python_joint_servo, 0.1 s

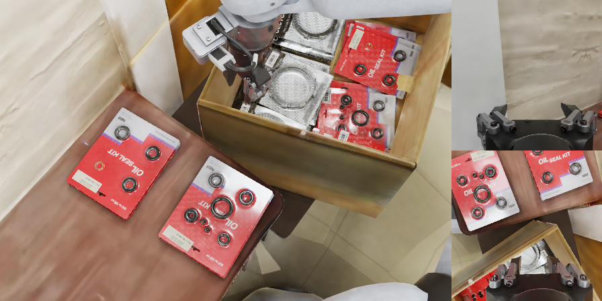R joints -96 -53 61 106 56 -33 -60, 431 -216 136, 5 2 -100, 100 1 5, 44. L joints 99 -63 -73 -134 -41 34 21, 421 341 152, 94 -23 -27, -24 -97 1, 90. Camera 148 32 857, 28 -22 -94, -61 -79 0
right.servo_j([-1.683, -0.927, 1.064, 1.843, 0.983, -0.575, -1.049])
right.gripper.move(0.044)
left.servo_j([1.733, -1.095, -1.269, -2.346, -0.711, 0.597, 0.360])
left.gripper.move(0.090)

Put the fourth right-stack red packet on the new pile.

right.servo_j([-1.632, -0.790, 0.938, 1.864, 0.965, -0.656, -0.994])
right.gripper.move(0.045)
